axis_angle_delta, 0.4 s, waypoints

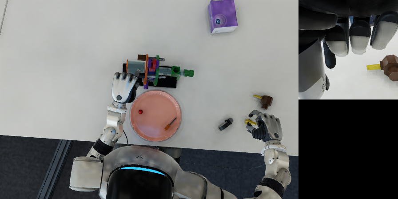R 204 -349 96, 14 41 -90, -99 14 -9, 21, tips -11 -80 124, -12 -114 123, -1 -82 78, 13 -84 74, 29 -88 66. L 301 48 129, 64 -58 -50, 66 8 75, 18, tips 22 75 131, 19 106 131, 20 80 83, 32 82 74, 44 86 63. Camera 132 -11 899, 12 2 -99, 13 -99 0

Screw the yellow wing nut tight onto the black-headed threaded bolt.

right position: 0.2 -3.4 -3.6; rotation: -0.61 0.48 -0.63 12.2; gripper: 2.0; ring: 0.0 0.0 0.0
left position: 0.0 0.0 0.0; gripper: 0.0; thumb: 0.0 -0.1 0.0; middle: 0.0 0.0 0.0
